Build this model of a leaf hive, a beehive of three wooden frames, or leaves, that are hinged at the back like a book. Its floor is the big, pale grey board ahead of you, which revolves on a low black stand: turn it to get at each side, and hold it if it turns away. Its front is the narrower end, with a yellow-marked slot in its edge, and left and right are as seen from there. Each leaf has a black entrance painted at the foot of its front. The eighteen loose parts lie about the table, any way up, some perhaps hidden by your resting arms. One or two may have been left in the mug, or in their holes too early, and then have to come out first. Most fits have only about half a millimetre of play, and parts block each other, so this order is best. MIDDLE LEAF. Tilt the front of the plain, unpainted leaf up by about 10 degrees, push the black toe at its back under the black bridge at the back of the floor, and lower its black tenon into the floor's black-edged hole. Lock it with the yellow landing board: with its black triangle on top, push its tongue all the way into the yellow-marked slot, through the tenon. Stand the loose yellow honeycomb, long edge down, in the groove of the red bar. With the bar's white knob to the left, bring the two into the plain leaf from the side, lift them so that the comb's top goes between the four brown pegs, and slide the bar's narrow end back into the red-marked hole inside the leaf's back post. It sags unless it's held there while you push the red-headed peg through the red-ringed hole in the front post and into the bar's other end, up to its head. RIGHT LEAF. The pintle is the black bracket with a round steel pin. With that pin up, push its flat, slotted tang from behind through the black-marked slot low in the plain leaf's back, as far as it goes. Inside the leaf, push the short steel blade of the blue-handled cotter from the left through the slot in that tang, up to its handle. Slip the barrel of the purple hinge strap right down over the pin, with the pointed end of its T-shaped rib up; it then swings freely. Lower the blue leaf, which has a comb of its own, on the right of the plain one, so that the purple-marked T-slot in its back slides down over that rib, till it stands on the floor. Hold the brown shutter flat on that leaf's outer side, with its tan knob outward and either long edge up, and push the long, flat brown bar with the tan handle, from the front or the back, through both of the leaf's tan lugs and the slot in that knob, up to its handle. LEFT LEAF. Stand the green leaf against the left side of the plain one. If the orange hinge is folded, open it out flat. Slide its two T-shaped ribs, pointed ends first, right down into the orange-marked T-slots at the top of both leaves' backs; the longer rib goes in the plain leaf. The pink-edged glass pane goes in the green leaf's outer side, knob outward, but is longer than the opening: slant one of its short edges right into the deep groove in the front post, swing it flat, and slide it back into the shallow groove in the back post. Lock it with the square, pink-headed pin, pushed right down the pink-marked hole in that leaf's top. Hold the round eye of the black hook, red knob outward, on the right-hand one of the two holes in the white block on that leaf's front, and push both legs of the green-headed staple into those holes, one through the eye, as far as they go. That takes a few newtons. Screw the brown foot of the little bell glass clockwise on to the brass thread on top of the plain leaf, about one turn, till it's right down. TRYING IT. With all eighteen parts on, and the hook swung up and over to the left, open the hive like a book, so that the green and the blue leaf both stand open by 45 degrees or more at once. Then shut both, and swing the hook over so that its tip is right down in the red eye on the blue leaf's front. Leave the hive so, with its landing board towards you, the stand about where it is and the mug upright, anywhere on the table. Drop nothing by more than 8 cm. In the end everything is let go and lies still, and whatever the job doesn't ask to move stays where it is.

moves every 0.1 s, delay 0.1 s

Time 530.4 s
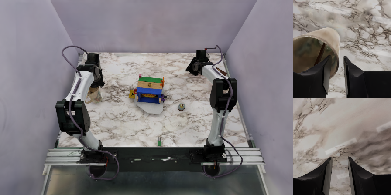C560 R580726437501572569586534463030 L429707387483588544597507523022

R579483499507518478500
R585482497507520477500
R576483495506518480500
R578482494506519480500
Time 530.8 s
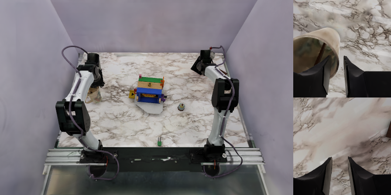C560 R591725439513567573586528458030 L429707387483588544597507523022

R579483490505520478500
R582484486505521476500
R573485485503519479500
R572484484503519480500
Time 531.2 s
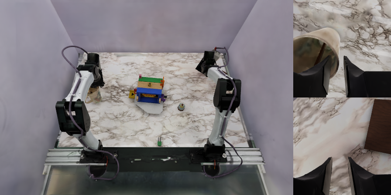C560 R601726440526562574586521453030 L429707387483588544597507523022

R563482485502517483500
R562487481501517482500
R561491477500517483500
R560494475499517483500
